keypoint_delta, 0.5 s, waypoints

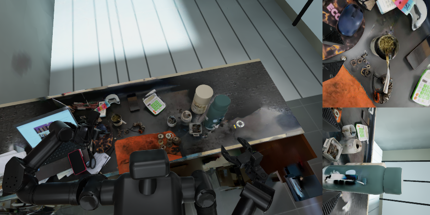R 376 1050 374, -42 24 88, 90 0 43, 103. L -342 1158 457, 26 90 35, 91 -10 -41, 29. Camera 1276, 0 87 48, 100 0 0

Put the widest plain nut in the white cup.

L591562569437529426439519401
